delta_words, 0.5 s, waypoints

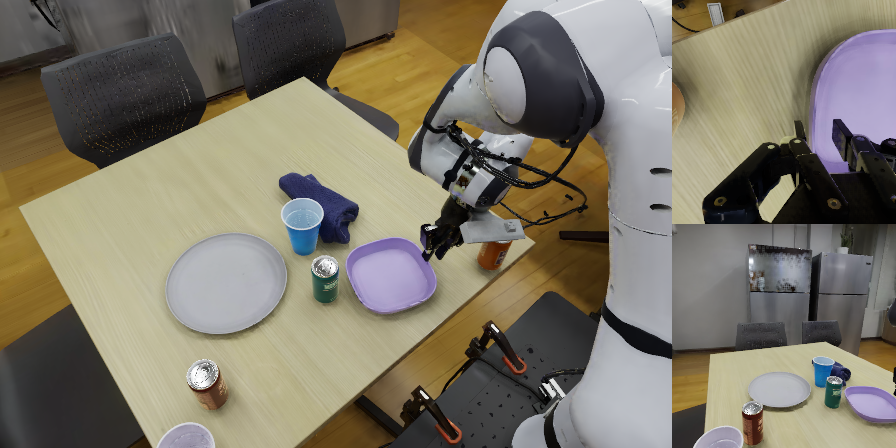R 213 850 625, -29 95 -11, -89 -30 -34, 32. Camera 907, 0 77 64, 100 0 0

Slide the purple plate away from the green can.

R left 10 down 36 ccw 1 open 1
